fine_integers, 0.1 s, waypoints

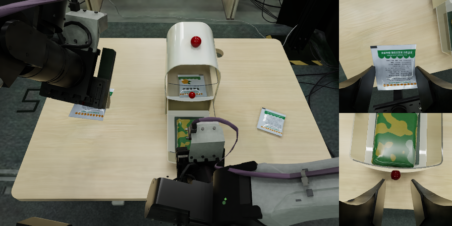R 174 41 62, 84 3 -54, 5 -100 3, 40. L 258 256 206, 55 -15 -82, -26 -96 0, 65. Camera -42 107 567, 59 -1 -81, -1 -100 1
17402,4125,6246,27562,977,15040,3953,25809,25595,20557,28986,-3903,9105,6536

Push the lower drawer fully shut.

21319,4728,6414,27398,715,15673,3880,25802,25580,20629,29068,-3782,9100,5957
